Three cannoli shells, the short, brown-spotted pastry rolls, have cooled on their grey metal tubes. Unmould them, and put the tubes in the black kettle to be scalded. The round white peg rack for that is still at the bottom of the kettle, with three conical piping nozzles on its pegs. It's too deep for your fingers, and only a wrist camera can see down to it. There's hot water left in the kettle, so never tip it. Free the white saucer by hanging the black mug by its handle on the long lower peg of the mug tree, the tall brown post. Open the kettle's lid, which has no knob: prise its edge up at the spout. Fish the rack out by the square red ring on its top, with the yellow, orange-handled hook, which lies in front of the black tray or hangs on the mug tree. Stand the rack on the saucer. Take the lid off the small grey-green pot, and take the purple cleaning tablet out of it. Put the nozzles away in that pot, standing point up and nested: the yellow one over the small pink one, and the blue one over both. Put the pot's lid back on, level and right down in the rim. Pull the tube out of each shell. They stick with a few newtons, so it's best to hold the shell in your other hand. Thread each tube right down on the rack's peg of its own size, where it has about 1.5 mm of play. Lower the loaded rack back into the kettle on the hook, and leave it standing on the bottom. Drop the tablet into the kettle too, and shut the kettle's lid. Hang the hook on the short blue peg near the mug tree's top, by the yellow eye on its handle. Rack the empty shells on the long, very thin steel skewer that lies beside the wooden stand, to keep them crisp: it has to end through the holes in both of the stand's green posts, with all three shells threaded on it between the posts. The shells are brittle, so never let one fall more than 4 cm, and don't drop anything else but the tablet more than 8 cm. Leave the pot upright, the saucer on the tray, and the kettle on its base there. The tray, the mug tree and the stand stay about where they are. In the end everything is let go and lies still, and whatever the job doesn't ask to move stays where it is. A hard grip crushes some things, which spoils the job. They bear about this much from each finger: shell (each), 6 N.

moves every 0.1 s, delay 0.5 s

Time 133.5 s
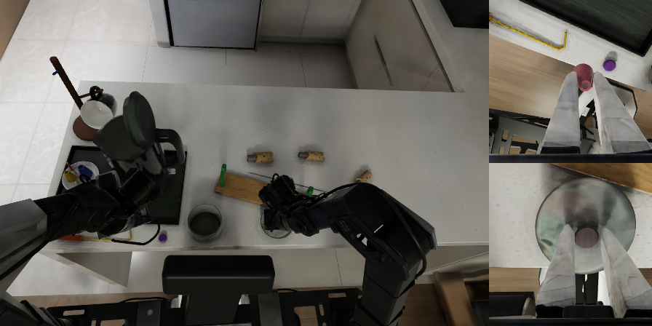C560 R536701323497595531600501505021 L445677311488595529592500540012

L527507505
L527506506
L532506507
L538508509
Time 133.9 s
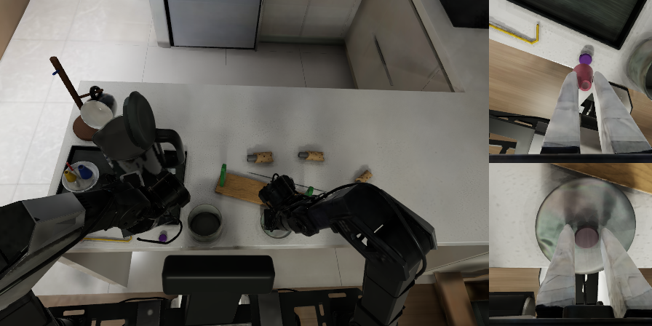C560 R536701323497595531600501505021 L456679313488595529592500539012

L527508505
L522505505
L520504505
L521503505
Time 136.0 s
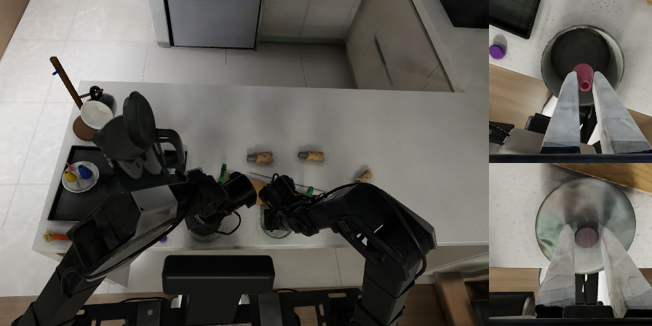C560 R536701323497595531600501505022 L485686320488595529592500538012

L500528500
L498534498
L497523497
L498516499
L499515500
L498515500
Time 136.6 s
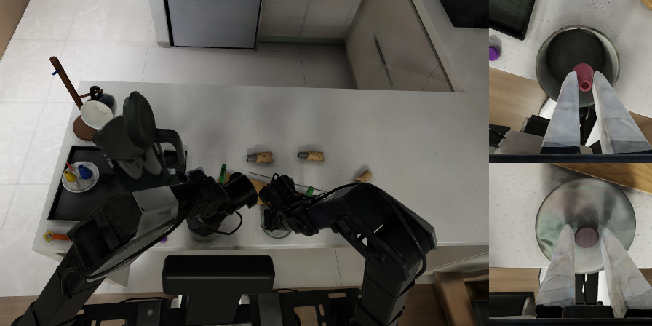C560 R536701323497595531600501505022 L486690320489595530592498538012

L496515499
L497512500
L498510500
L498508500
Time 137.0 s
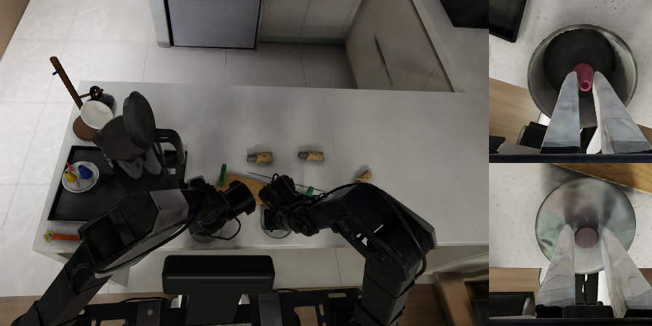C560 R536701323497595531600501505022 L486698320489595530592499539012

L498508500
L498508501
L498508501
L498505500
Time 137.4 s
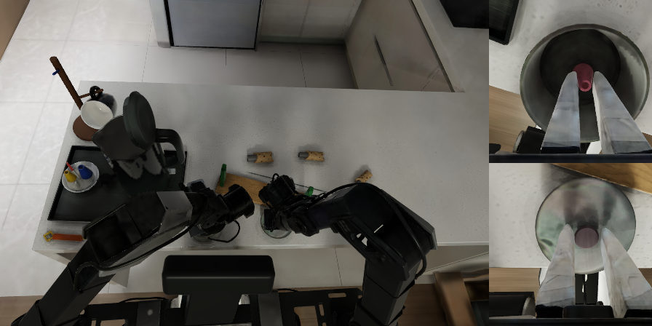C560 R536701323497595531600501505022 L486702320489595529592499539012

L498503500
L498501500
L498501500
hold
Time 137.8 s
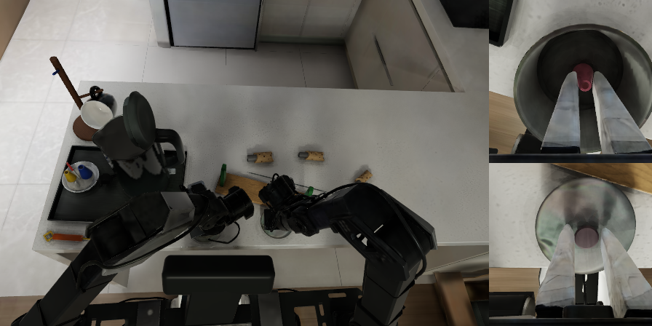C560 R536701323497595531600501505022 L486705320489595529592499538012

hold
hold
hold
hold
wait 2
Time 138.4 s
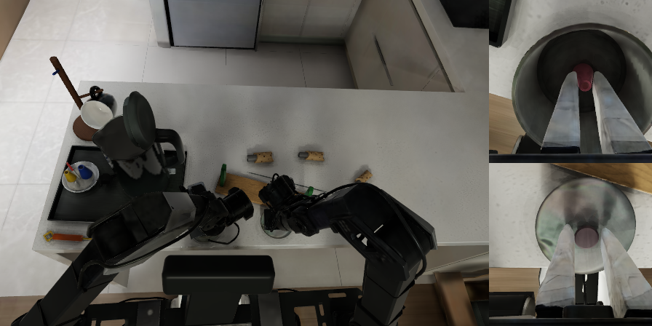C560 R536701323497595531600501505022 L486705320488595529592500538012

L500499500500500501514
L500498499500500501514
L503486496500500500510
L505475493
L504467496
L503465499501502498500
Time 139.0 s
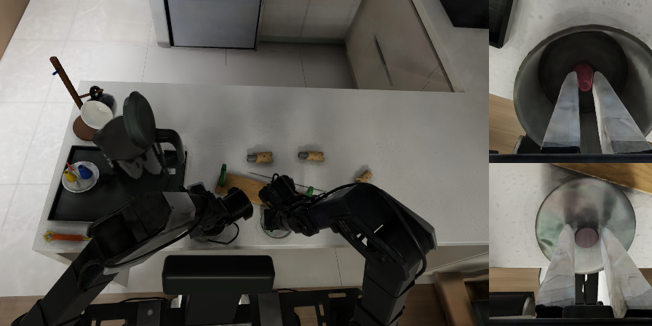C560 R536701323497595531600501505022 L485706320488595529592500538015

L489469498500505499500
L477473496499507499500
L468476494499507499500
L465479494499508499500
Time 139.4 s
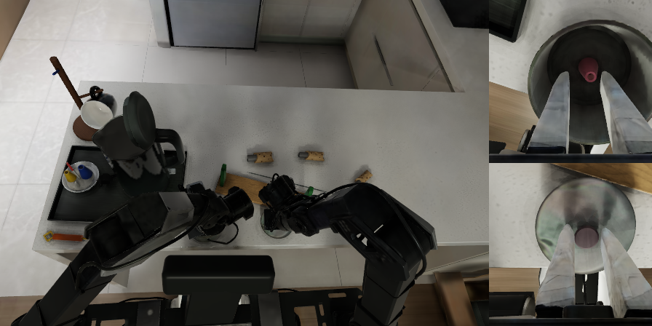C560 R536701323497595531600501505022 L485699318486595528592502538025

L465481493499508500500
L465481493499508500500
L466481493499508500500
L466481493499508499500
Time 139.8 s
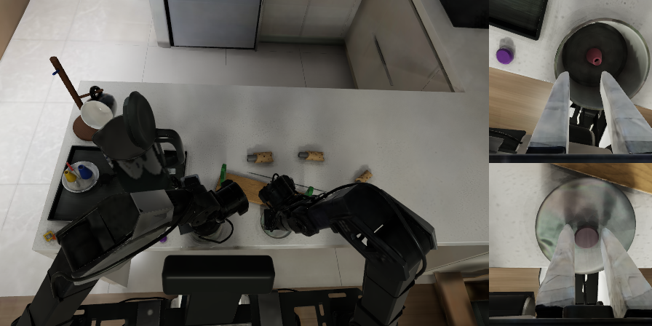C560 R536701323497595531600501505022 L478689317490595529596501530025

L466481493499508499500
L466481493499507500500
L466482492499507500500
L478489495499504500500
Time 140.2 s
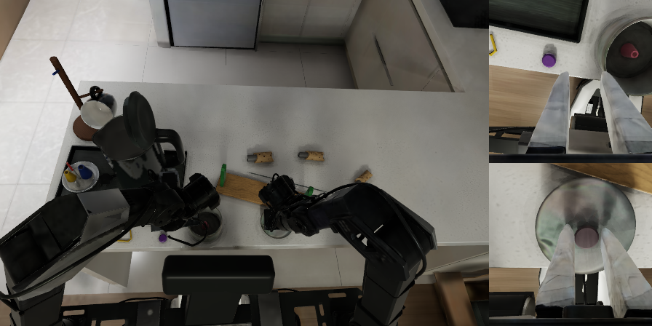C560 R536701323497595531600501505022 L465682314493595529599503516025

L477488495499504500500
L473486495498508500500
L465482494499508500500
L464483498500508499500
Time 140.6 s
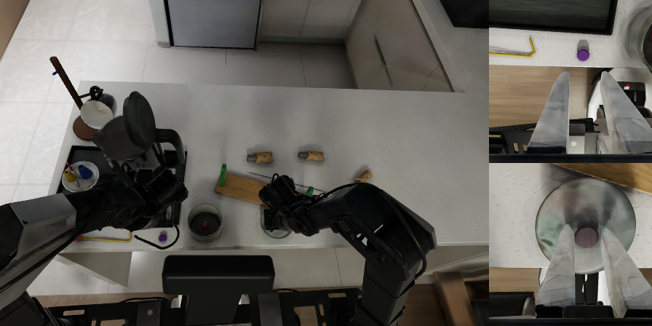C560 R536701323497595531600501505022 L453675312496596528600503503025

L464487500499509499500
L463488502499508499500
L463493508498508500500
L464498513498508500500
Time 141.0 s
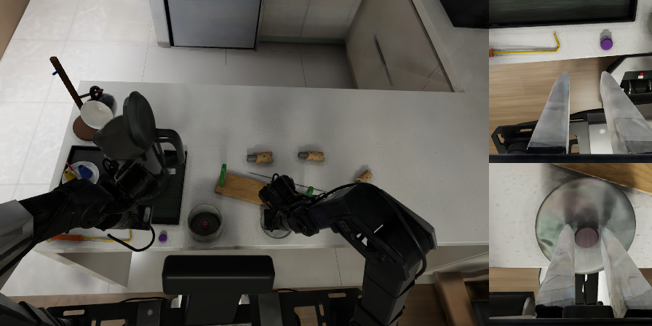C560 R536701323497595531600501505022 L442670310498596527600504493025

L465501517499508500500
L468506521499508500500
L471509525499507500500
L472512527499507500500
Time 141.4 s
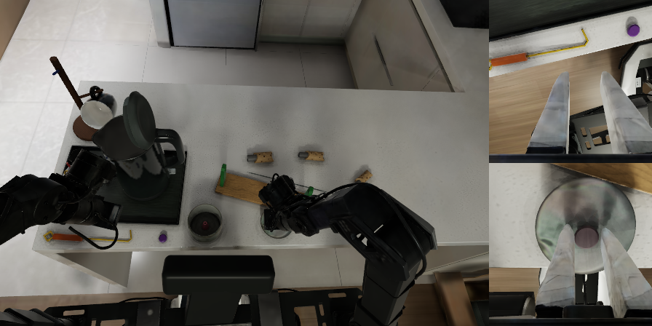C560 R536701323497595531600501505022 L429665310503597525597503476025

L482507517499504499500
L483509517499504499500
L482511522499507500500
L476516528499507500500
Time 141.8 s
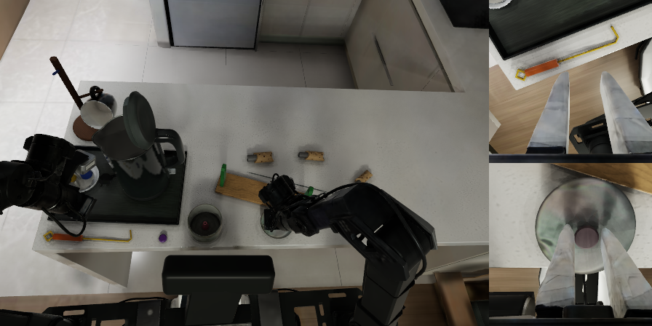C560 R536701323497595531600501505022 L416667317505597523592504462025

L485511518499504500500
L485510517499504500500
L482511521499508500500
L477515527498508499500
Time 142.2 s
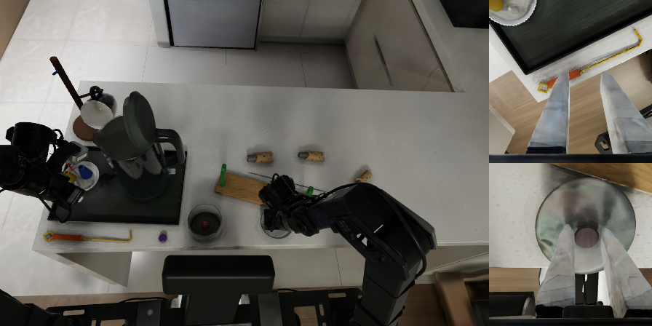C560 R536701323497595531600501505022 L408671324507598521588503453025

L476518526497508499500
L476516527499508500500
L478514526499507500500
L485510518499504499500
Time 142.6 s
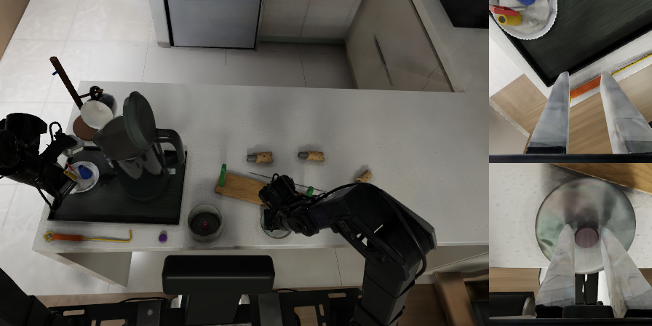C560 R536701323497595531600501505022 L402675332509598519583504444025

L488508515500504499500
L489507513499505500500
L489506514500504500500
L491507511
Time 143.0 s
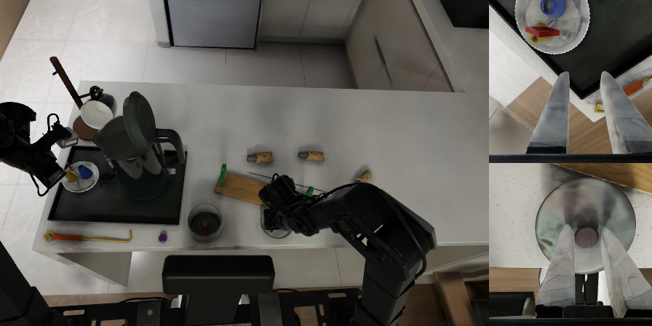C560 R536701323497595531600501505022 L392682341511598515575502434025

L493505508500502500500
L495503507500502500500
L496503507500502500500
L495503506499502499500
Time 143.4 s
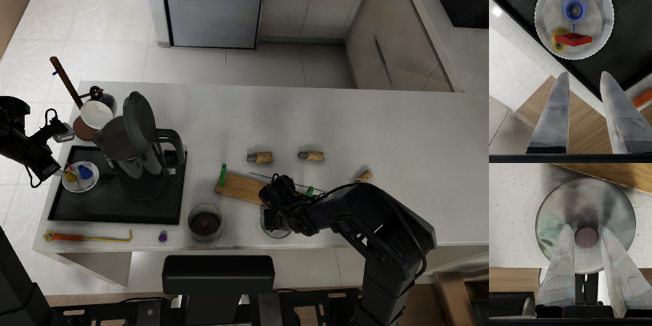C560 R536701323497595531600501505022 L388685346512598514571501430025

L495503506
L495503507500502500500
L498502504
L500500502
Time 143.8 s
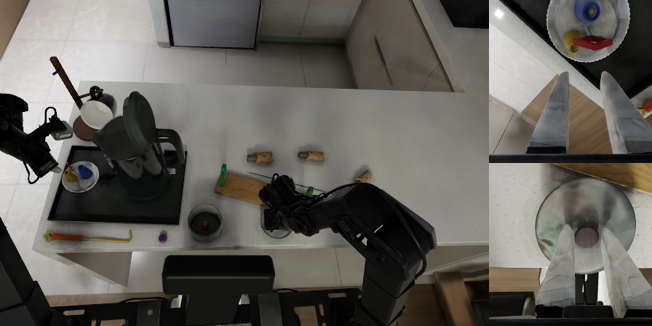C560 R536701323497595531600501505022 L386686349512598513569502428025

hold
hold
L503512501
L505522502
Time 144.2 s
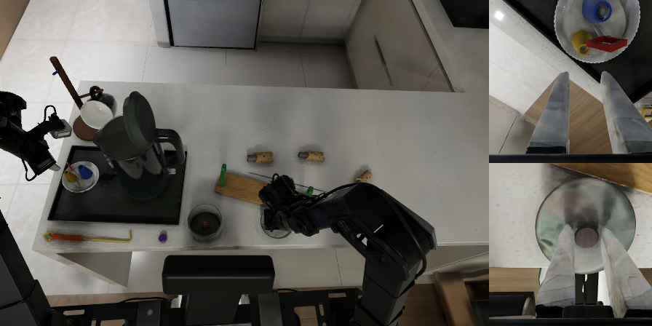C560 R536701323497595531600501505022 L384688351512598512567501426025

L507526499
L507523498
L506515499499500499500
L504512500
L503511501
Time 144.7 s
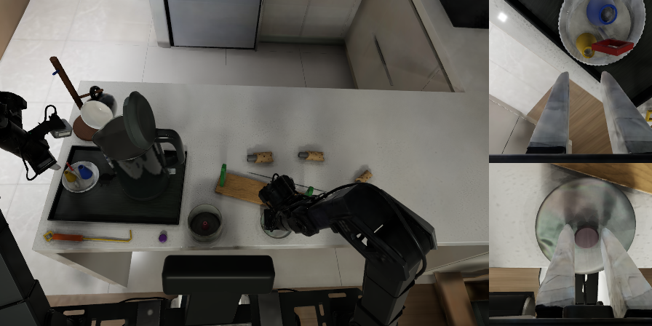C560 R536701323497595531600501505022 L384690352512598514567503426025

L503511501
L504510500
L503509500
L503509500
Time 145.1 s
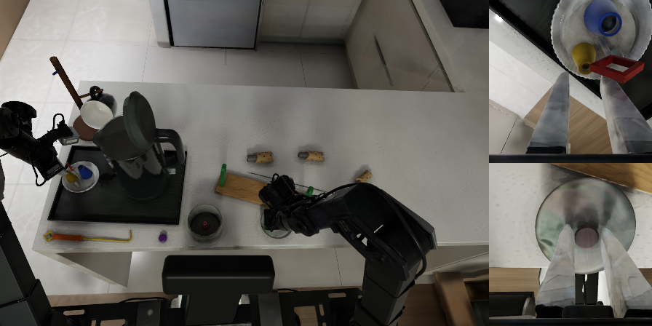C560 R536701323497595531600501505022 L385697351513598513568501426025

L503509500
L503506499
L503503499
L503501500
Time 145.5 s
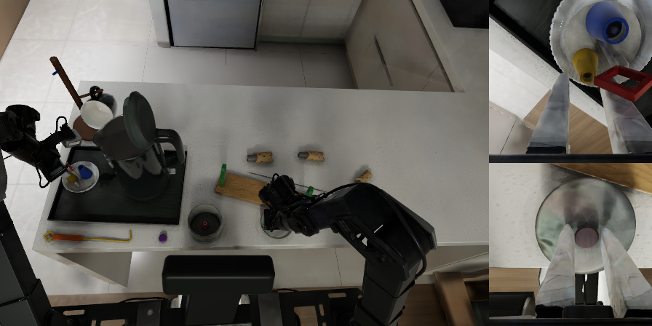C560 R536701323497595531600501505022 L385700352513598513568501426025

L502501500
L502501500
L502501500
hold
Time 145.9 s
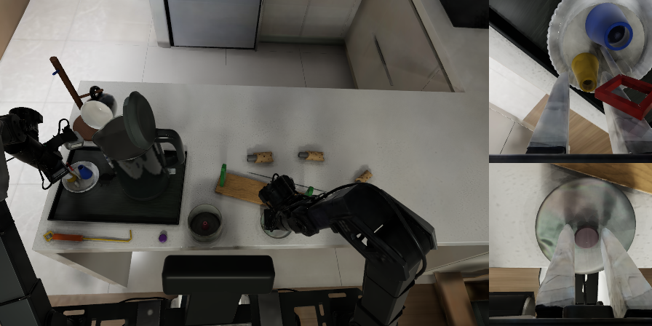C560 R536701323497595531600501505022 L386703352513598513568501426025

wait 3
L500500500500500500484
L500500500500500500484
L500500500500500500490
L500500500500500500492
L500500500500500500492
